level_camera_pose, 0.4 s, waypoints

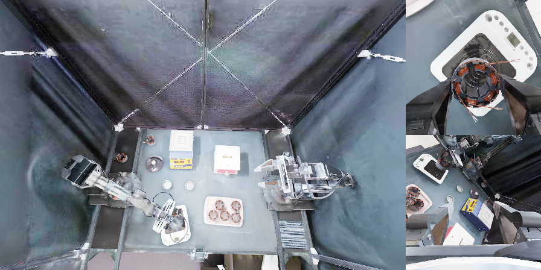R 235 728 169, -89 45 2, -33 -69 65, 64. L -140 1042 25, 35 92 -18, -46 -1 -89, 57. Camera 1151, 1 90 44, 100 -1 0
R559682292411545502467431565064 L465760256535592482454499411057

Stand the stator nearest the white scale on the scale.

R559682292411545502467431565065 L464766254534592482453500412044
